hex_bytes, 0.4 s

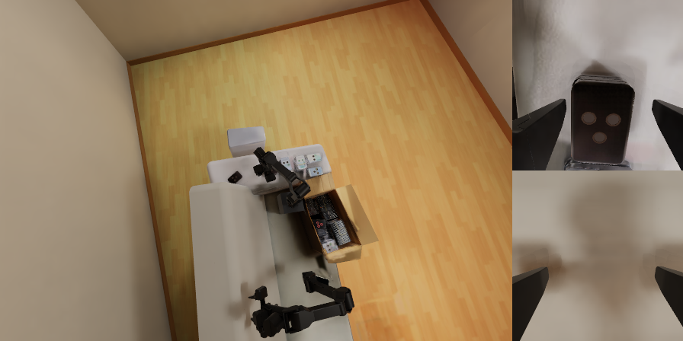R -18 1044 -419, -76 64 -11, -14 0 99, 86. L 67 1269 303, -4 100 -4, -33 2 94, 71. Camera 1329, 0 97 23, 100 0 0

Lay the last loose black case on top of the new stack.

800800800800800800000D2E95E8688A5A8F55B289
